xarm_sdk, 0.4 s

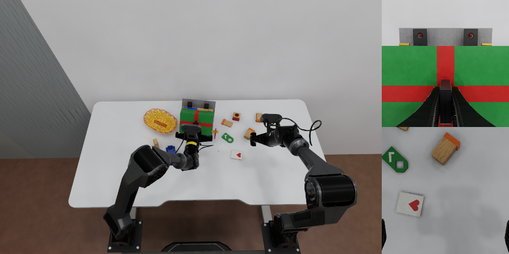R 331 -265 164, 39 6 -92, 0 -100 -7, 100. L 426 24 136, 96 -11 -26, -11 -99 0, 10. Camera -156 42 1027, 54 0 -84, 1 -100 0
right.set_servo_cartesian([330.8, -265.1, 164.5, -175.8, -22.7, -1.4])
right.set_gripper_position(850)
left.set_servo_cartesian([426.0, 23.6, 136.0, -179.8, -74.9, -6.7])
left.set_gripper_position(84)

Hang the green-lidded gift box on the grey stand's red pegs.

right.set_servo_cartesian([330.8, -264.9, 164.6, -175.8, -22.7, -1.4])
left.set_servo_cartesian([435.8, 20.5, 130.8, -180.2, -74.9, -6.4])
left.set_gripper_position(0)
